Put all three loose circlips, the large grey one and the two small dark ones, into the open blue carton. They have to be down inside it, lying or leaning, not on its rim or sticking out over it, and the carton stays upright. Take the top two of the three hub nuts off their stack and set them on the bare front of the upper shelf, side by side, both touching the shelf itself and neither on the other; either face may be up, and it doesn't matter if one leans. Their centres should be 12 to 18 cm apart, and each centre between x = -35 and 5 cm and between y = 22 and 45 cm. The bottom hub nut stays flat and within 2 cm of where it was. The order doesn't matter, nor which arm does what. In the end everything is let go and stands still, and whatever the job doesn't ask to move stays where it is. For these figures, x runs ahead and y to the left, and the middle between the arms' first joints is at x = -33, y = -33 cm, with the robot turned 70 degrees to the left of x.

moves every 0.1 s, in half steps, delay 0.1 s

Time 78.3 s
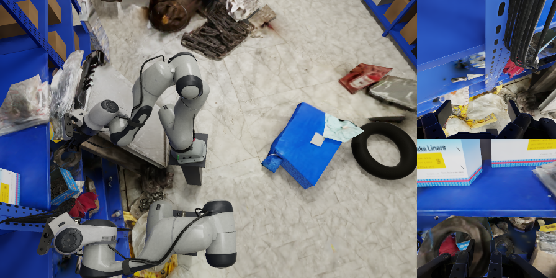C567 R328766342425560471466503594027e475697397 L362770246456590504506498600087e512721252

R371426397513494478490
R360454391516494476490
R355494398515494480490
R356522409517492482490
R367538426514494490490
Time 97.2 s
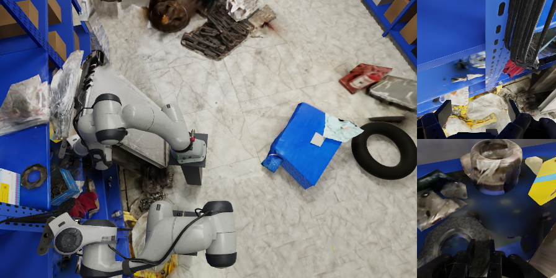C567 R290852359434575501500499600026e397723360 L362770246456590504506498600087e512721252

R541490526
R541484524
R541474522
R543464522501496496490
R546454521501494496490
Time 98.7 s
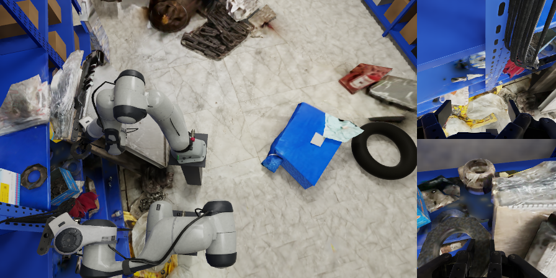C567 R316820374431572500494494600026e431699376 L362770246456590504506498600087e512721252

R568306488497484510490
R556302488497486510490
R546298488497486510490
R530302486497488508490
R516306484497490508490
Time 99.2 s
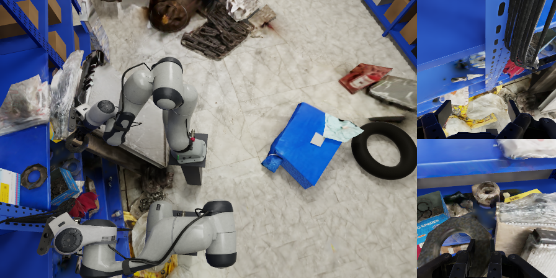C567 R324789373428569492486496599026e465694385 L362770246456590504506498600087e512721252

R491324477497492506490
R467338473497494504490
R440364467498498500490
R417384458497500495490
R391410446495500491490
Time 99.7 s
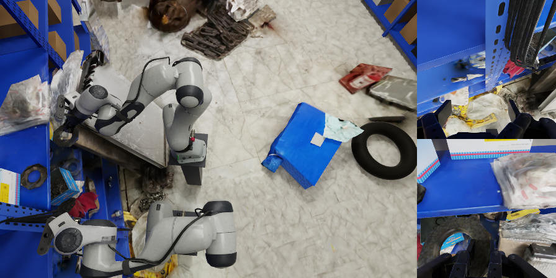C567 R322764369427568488483498598026e478696388 L362770246456590504506498600087e512721252

R366430434496500487490
R344462431500500484490
R332488430502500484490
R337516436502498486490
R347534440502498488490
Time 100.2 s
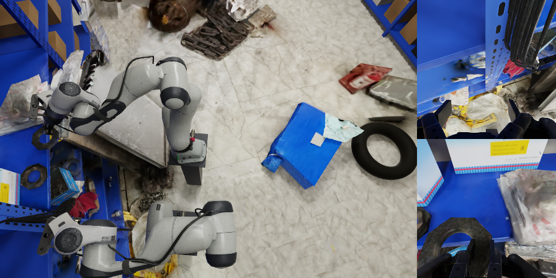C567 R302758360433573487481500598026e462694384 L362770246456590504506498600087e512721252

R371542453503498490490
R394540465503496494490
R419530476
R438520483
R455512488
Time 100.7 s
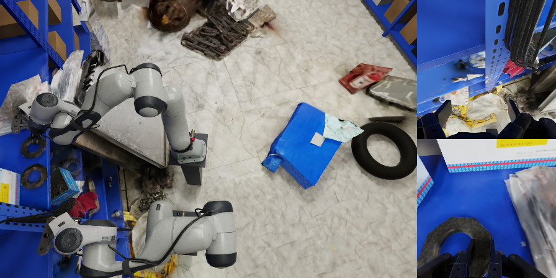C567 R286769355436576488481500598026e442694377 L362770246456590504506498600087e512721252

R469510490
R477504491
R481504491
R483504492
R483504492
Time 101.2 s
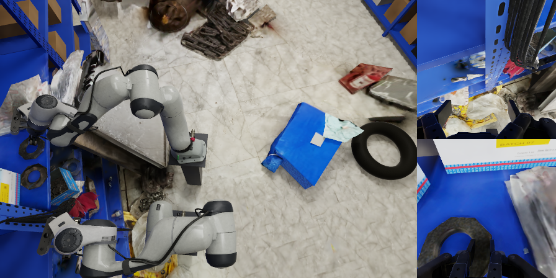C567 R285770355435575488481500598026e439695376 L362770246456590504506498600087e512721252

R483504492
R483504492
R485504494
R488504496
R494504499
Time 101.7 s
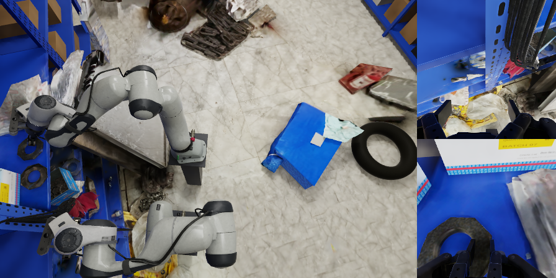C567 R282770353435575487480500598026e437695375 L362770246456590504506498600087e512721252

hold
R506502503
R508502503
R508502503
R508502503
R508502503
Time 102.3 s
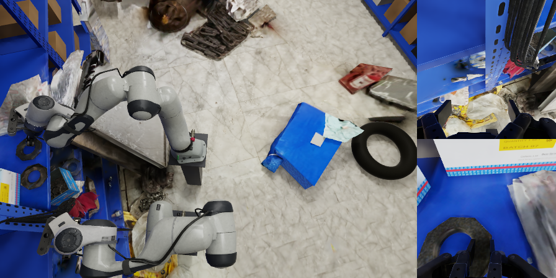C567 R281770353435575487480500598026e436696375 L362770246456590504506498600087e512721252

R508502503
R508502501
R508502501
R508502501
R508502501
R508502501
R508502501
R506502501
R506502501
R506502501
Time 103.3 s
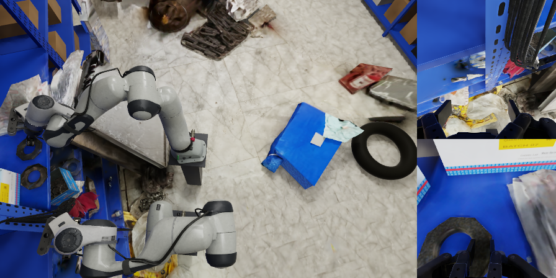C567 R282770353436575487480500598026e436696375 L362770246456590504506498600087e512721252

R504502501
R502500500500500500533
R500498500500500500533
R498498500500500500533
R498498500502500500522
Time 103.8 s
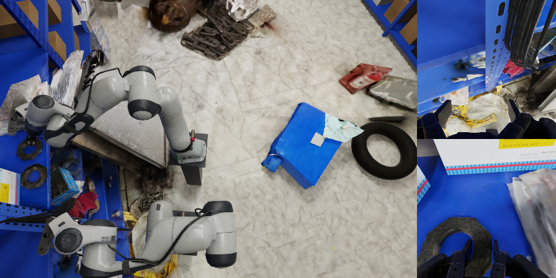C567 R282770353436576487480500598050e437695375 L362770246456590504506498600087e512721252

R496488499502500500508
R496476499
R496464499
R494456499
R500446502
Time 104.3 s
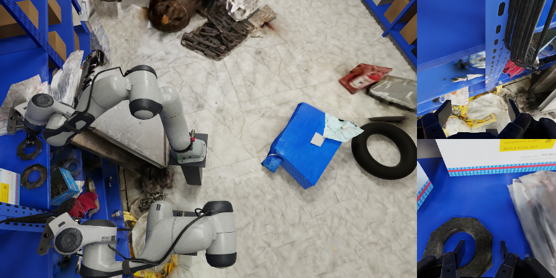C567 R283767353436576486479500598058e439695376 L362770246456590504506498600087e512721252

R505440505
R526442504
R546444503
R579458497500502500500
R610474492498500500500
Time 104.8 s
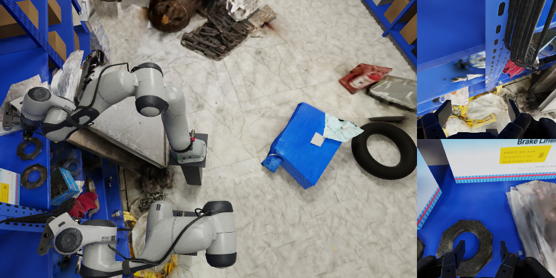C567 R289756354436576486478499598058e448694379 L362770246456590504506498600087e512721252

R642496480498498502500
R665510473497496504500
R676520469497496506500
R676524471499496510500
R659524474498498512500
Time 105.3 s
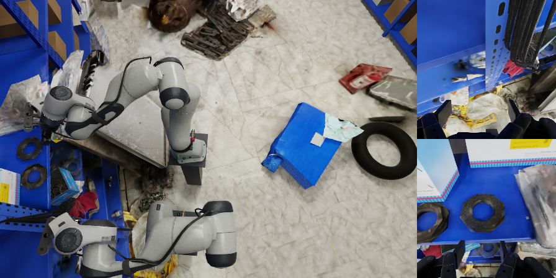C567 R316758350438576482474502597058e470695386 L362770246456590504506498600087e512721252

R642522480500500514500
R615518486500502514500
R594512491502502514500
R565504495502504512500
R547498499501504510500e564530493
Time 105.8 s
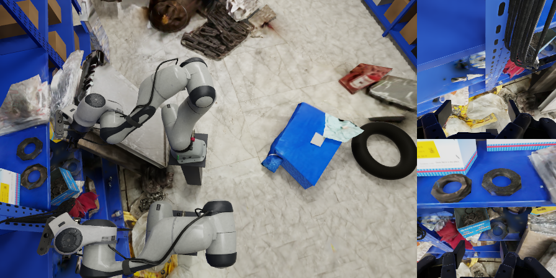C567 R339764346435574480471501596058e491701392 L362770246456590504506498600087e512721252

R522490501501506510500
R506486503501506508500
R494484501499506508500
R490484499497506506500
R488482496497506506500
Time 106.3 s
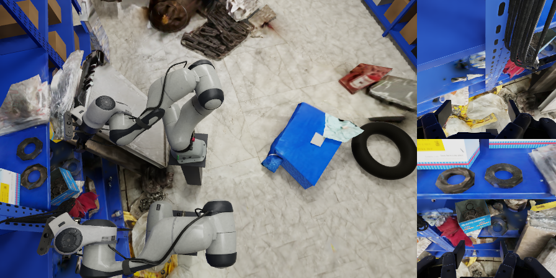C567 R343765346434573481471499596058e498705392 L362770246456590504506498600087e512721252

R488482496497506506500
R490486497497504504500
R492490497
R494494499
R496496499
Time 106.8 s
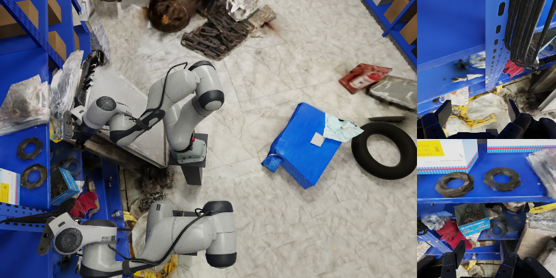C567 R342763346432571481473500596058e498705391 L362770246456590504506498600087e512721252

R496496499
R496498497
hold
hold
hold
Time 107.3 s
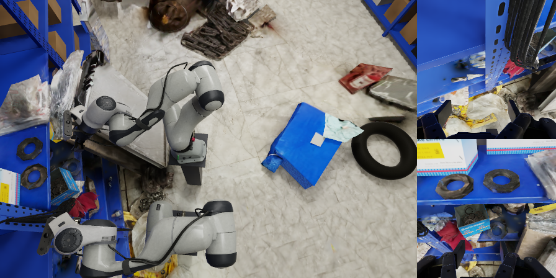C567 R342763346432571481473500596058e498704391 L362770246456590504506498600087e512721252

hold
hold
hold
hold
hold
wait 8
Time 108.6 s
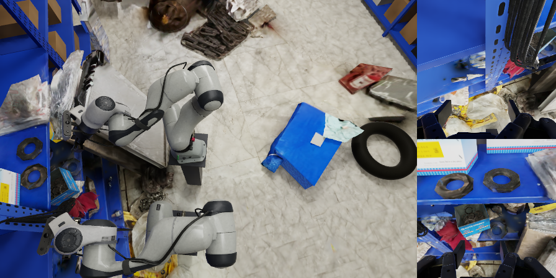C567 R341763346432571481473500596058e497704390 L362770246456590504506498600087e512721252

hold
hold
hold
hold
hold
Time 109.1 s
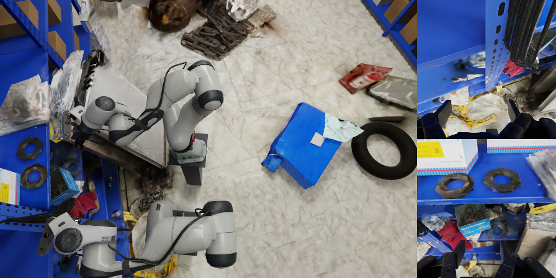C567 R341763346432571481473500596058e497704391 L362770246456590504506498600087e512721252

hold
hold
hold
hold
hold
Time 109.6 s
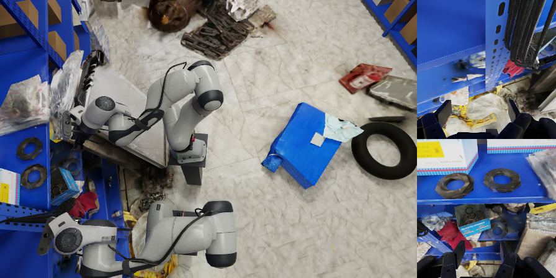C567 R341763346432571481473500596058e497704391 L362770246456590504506498600087e512721252

done
